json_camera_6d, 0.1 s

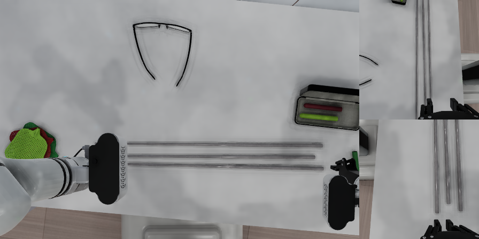R 376 128 798, 2 -5 100, 2 -100 -5, 17. L -127 100 684, 28 8 96, 0 100 -9, 41. Camera 860, -2 5 -100
{"right": {"position": [0.376, 0.128, 0.798], "rotation": [-1.000, -0.024, 0.017, 0.023, -0.999, -0.046], "gripper": 0.017}, "left": {"position": [-0.127, 0.100, 0.684], "rotation": [0.960, -0.027, -0.277, 0.003, 0.996, -0.088], "gripper": 0.041}}

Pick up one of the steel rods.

{"right": {"position": [0.375, 0.128, 0.804], "rotation": [-1.000, -0.023, 0.015, 0.022, -0.999, -0.047], "gripper": 0.017}, "left": {"position": [-0.069, 0.097, 0.698], "rotation": [0.950, -0.033, -0.312, -0.005, 0.993, -0.120], "gripper": 0.040}}
